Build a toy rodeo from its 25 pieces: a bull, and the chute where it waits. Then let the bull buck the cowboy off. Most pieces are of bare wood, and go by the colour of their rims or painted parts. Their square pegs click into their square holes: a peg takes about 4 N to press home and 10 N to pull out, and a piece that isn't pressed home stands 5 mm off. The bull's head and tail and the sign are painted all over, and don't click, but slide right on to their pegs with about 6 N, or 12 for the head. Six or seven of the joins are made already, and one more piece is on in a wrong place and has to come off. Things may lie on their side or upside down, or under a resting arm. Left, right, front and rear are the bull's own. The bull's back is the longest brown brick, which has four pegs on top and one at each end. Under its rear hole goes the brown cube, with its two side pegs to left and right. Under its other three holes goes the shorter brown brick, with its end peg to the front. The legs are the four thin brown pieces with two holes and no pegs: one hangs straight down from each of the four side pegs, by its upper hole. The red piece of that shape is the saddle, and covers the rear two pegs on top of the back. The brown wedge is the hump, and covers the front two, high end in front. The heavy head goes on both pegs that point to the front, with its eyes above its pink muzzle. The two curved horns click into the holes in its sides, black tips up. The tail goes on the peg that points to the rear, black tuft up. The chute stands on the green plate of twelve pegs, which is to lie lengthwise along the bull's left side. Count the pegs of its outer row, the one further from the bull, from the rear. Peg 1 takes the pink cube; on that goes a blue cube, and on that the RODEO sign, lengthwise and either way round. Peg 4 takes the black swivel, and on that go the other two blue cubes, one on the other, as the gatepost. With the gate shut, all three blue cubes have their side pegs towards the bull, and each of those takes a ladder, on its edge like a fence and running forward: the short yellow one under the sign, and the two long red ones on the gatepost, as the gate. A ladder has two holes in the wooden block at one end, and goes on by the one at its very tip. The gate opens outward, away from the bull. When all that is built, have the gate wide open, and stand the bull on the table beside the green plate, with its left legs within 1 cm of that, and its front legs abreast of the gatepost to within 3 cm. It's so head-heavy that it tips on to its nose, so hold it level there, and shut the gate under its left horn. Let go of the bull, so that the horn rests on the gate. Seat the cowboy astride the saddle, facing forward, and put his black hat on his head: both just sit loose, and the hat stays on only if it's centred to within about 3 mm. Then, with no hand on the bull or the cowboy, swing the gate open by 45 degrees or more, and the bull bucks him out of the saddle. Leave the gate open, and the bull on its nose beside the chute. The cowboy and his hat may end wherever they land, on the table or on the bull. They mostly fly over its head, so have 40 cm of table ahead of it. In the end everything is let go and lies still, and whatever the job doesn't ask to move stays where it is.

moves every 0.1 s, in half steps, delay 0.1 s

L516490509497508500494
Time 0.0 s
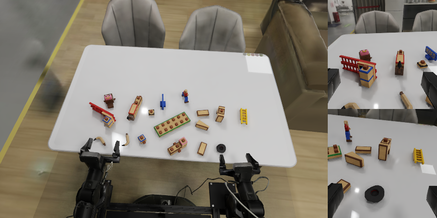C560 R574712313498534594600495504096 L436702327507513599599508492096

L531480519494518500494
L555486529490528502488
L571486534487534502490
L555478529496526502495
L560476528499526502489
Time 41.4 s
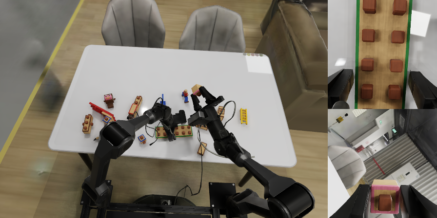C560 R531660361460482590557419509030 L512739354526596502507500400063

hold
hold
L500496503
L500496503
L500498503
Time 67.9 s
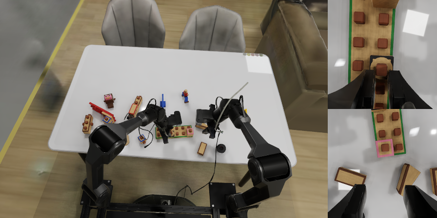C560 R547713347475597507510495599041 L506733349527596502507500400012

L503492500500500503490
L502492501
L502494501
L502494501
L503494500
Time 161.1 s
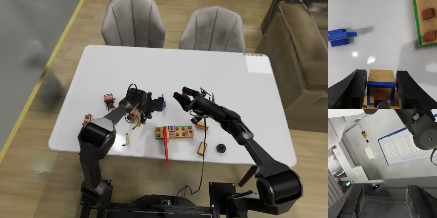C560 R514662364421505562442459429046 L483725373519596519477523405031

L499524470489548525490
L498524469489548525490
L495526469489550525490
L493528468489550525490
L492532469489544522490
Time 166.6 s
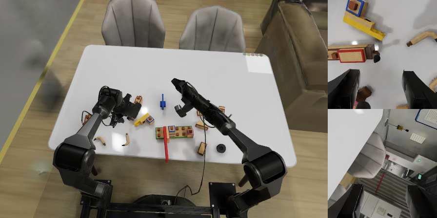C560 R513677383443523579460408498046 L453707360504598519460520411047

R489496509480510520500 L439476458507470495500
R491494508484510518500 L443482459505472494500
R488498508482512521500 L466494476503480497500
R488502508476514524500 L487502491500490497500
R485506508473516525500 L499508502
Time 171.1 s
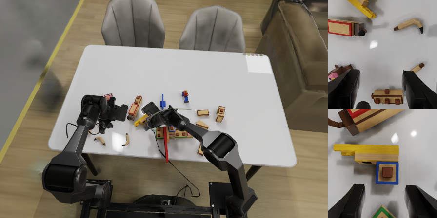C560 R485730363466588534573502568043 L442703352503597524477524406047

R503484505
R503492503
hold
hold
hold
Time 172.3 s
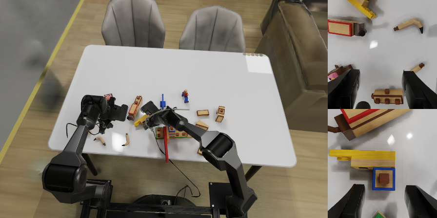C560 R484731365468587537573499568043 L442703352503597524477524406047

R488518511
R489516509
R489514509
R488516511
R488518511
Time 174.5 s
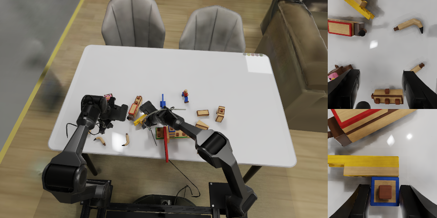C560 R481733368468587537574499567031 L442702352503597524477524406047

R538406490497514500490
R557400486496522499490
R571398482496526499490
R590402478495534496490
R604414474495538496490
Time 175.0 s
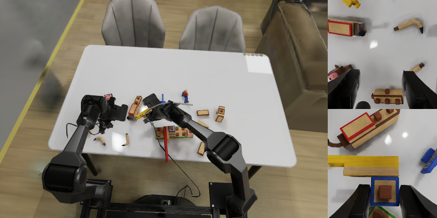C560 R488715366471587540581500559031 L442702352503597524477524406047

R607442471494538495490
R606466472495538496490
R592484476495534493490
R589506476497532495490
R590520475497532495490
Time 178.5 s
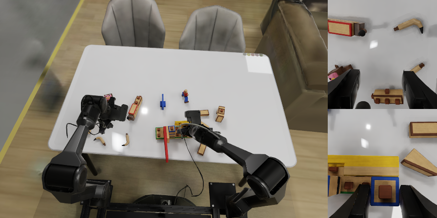C560 R533721348498587549600499506031 L442702352503597524477524406047

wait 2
R496500499
R494502498
R496504499
R496506499
R497506497
R494508498
R495508496
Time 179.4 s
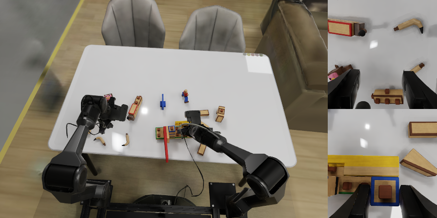C560 R533721348499587549600498506031 L442702352503597524477524406047

R493508496
R493506496
R491504498
R491504498
R491504498
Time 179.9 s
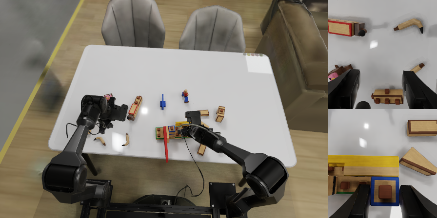C560 R533722348499587549600498505031 L442702352503597524477524406047

R493506499
R496506499
R496508499
R498510499
R500516497
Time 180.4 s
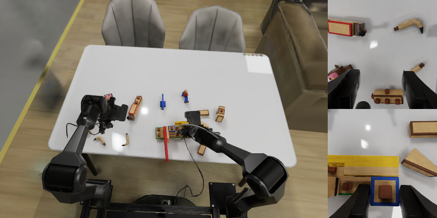C560 R532722348498587550600499506031 L442702352503597524477524406047

R501522496
R506536487493502496490
R511550481488502492490
R518564470482504487490
R525578461476506482490
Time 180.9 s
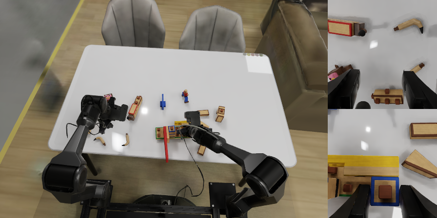C560 R532722348498586551600499505031 L442702352503597524477524406047

R527576463476506485490
R527570465475506486490
R529566467478504489490
R529566467478504492490
R527566465479502490490
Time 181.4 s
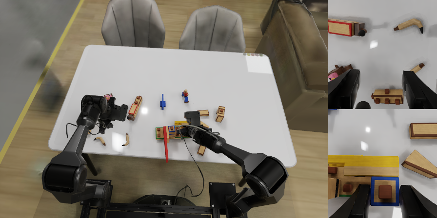C560 R532722348498586551600499505031 L442702352503597524477524406047

R526568464482502490490
R511542481490502494490
R497514495496502499490
R498514496
R498514496494502498490
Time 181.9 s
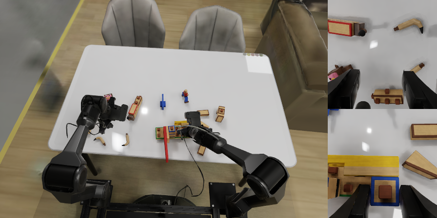C560 R532722348497585552600500506031 L442702352503597524477524406047

R501516496494502498490
R500516494
R501516496
R501516496
R501516496
R501516496
R501516496
R501516496
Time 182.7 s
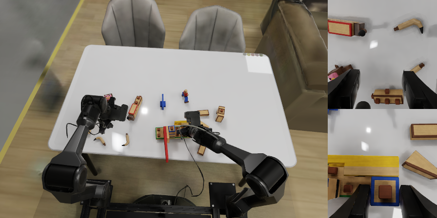C560 R532722349498586552600499506031 L442702352503597524477524406047

R501516496
R500516494
R500516494
R502516494
R502516494
R502504491
R501490490
R502492489
R502494491
R502492494
R501490498
R501492498
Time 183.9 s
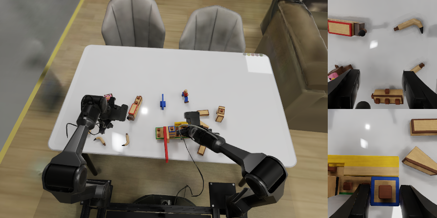C560 R532723347499587549600499505031 L442702352503597524477524406047

R501492496
R503492497
R503494497
R504494498
R504494501
R503494503
R500494503
R499494502
R497494500
R498494499
R498494499
R501494498
R503494497
R503494500
R504494501
R503494503
R502494504
R499494504
R496494502
R497494500
R497494500
R500496500
R502496501
R502498501
R500498503
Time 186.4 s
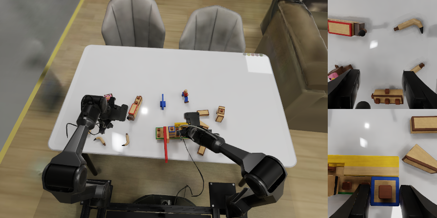C560 R532723347499587548600498505031 L442702352503597524477524406047

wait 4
R501504498502502501490
R500510494499504502490
R505524488496504499490
R512538484491504495490
R518550476488504490490
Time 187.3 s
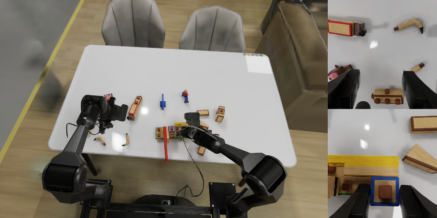C560 R532724347499587549600499503031 L442702352503597524477524406047

R525558468482506484490
R523552470480506486490
R523550470479504487490
R523550473482504490490
R526550472484504491490
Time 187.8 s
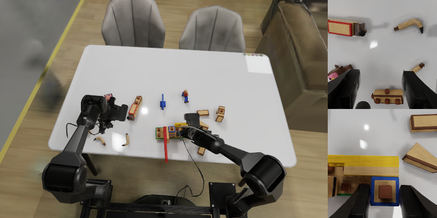C560 R532725347499587550600499503031 L442702352503597524477524406047

R523550470484502491490
R522550469487502491490
R509526484493502496490
R497500497498500499490
R498498499498502499490
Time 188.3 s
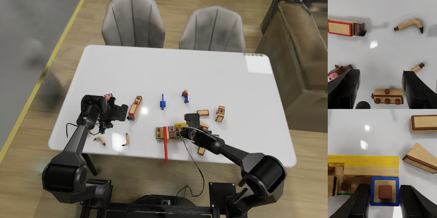C560 R532725347499587550600499504031 L442702352503597524477524406047

R500494500500502500490
R500496500
hold
hold
hold
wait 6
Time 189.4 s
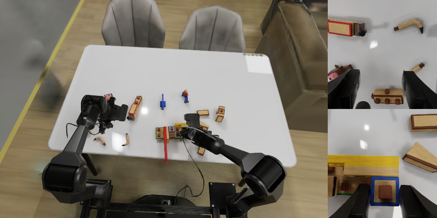C560 R532725346499587550600499503031 L442702352503597524477524406047

R499498502500500500517
R499498502500498500517
R499498502500498500515
hold
hold
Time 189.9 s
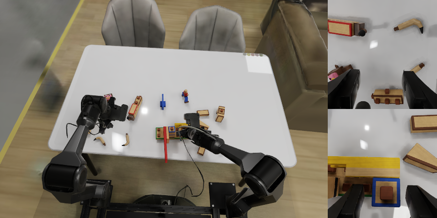C560 R532724347499587550600499503046 L442702352503597524477524406047

hold
hold
R502488491
R502478483
R500466482
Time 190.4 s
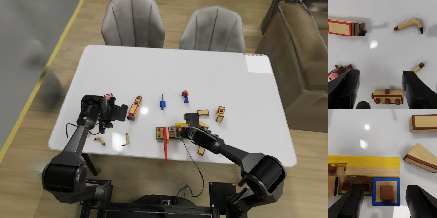C560 R532724346499587549600499503046 L442702352503597524477524406047

R499460483
R489462501503502500500
R481466516506502500500
R477472527507500501496
R474480533506500500500
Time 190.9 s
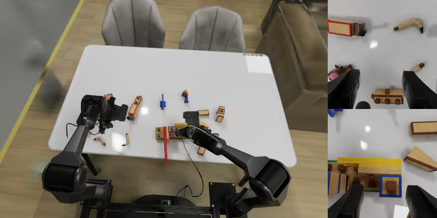C560 R529717346499586551600500503046 L442702352503597524477524406047

R472486539507500498493
R471488543507500498495
R466488552510500498493
R462486560511500499495
R457488568514502499489
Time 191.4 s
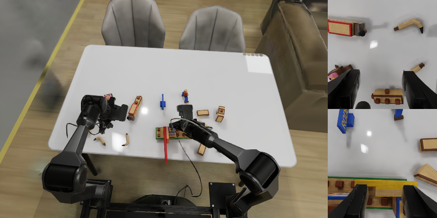C560 R523715354498584554600500503036 L442702352503597524477524406047

R453488573514502499491
R456490570514502499495
R456492573514500499491
R456492576516500500491
R456490576517502502495
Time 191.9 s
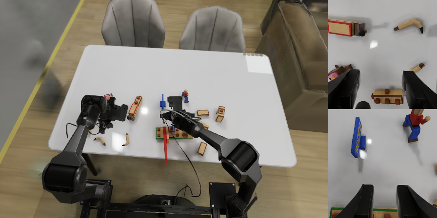C560 R511717370499581559600499503019 L442702352503597524477524406047

R458492577517502502500
R458492577519502503500
R464488569517500502500
R468488565517502502500
R473484562519502503500
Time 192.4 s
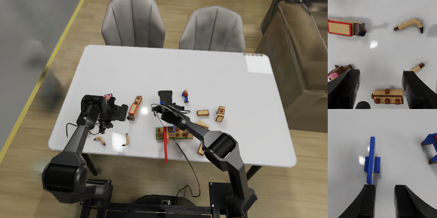C560 R502723382500577564600498503019 L442702352503597524477524406047

R481478552516502503500
R486474546516502503500
R489470543516500503500
R495466540516502503500
R498462536515502505500
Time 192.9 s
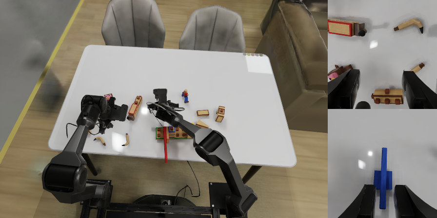C560 R497729390500575567600498503019 L442702352503597524477524406047

R500460531513502506500
R502458528512500505500
R502456528512500505500
R502456528513500503500
R502456528512500505500
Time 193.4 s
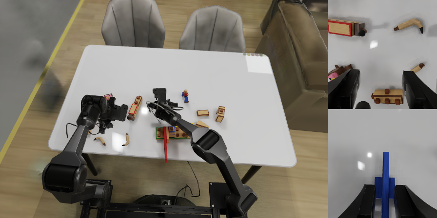C560 R497732393501574567600498501019 L442702352503597524477524406047

R502452523512500505500
R504448520512500505500
R503444515512498505500
R503442515512498505500
R503442515512498505500
R501442514512498505500
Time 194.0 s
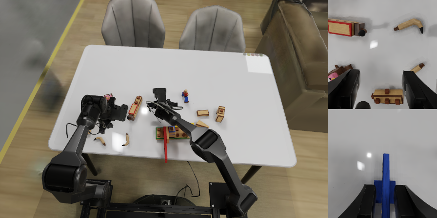C560 R497733395501574567600497501019 L442702352503597524477524406047

R501446511512498505500
R498458509510498503500
R499476504506500502500
R500496500
hold
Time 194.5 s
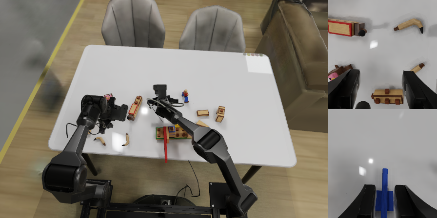C560 R497726397499570571600499502019 L442702352503597524477524406047

hold
hold
R500518516
R499530528
R501536535
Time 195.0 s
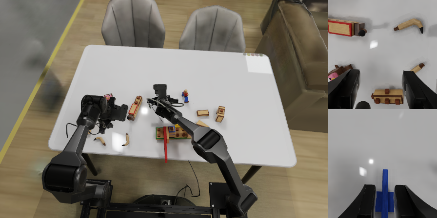C560 R497727398499570572600500501019 L442702352503597524477524406047

R502530525
R499526520
R496520517
R496520517
R497516513
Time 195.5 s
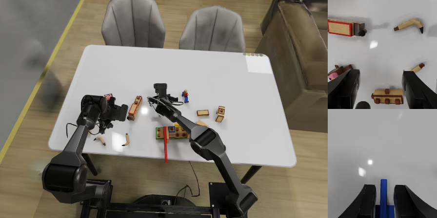C560 R497732403500570572600499501019 L442702352503597524477524406047

R498514511
R497514510
R498514511
R497516513
R498514511
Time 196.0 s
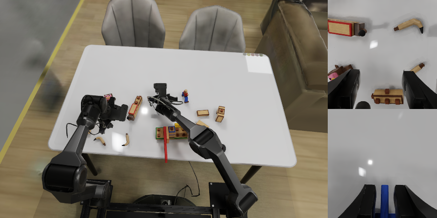C560 R497735406500570572600499501019 L442702352503597524477524406047

R499508507
R500504503
R500502500499500502481
R500502500499500502481
R500502500499500502493
